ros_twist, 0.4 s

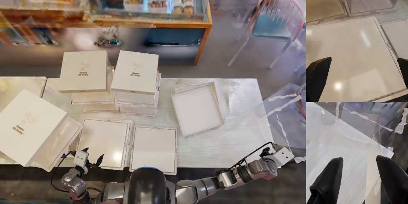R 165 -567 227, 52 -63 -57, -78 -63 -2, 40. L 165 274 191, 76 -34 -56, -36 -93 7, 82. Camera 59 -10 1056, 40 0 -92, 0 -100 0

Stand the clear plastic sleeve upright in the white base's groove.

right_twist: {linear: {x: -0.023, y: -0.025, z: -0.014}, angular: {x: 0.05, y: 0.02, z: -0.18}}
right_gripper: {position: 0.041}
left_twist: {linear: {x: 0.000, y: 0.000, z: 0.000}, angular: {x: 0.00, y: 0.00, z: 0.00}}
left_gripper: {position: 0.082}
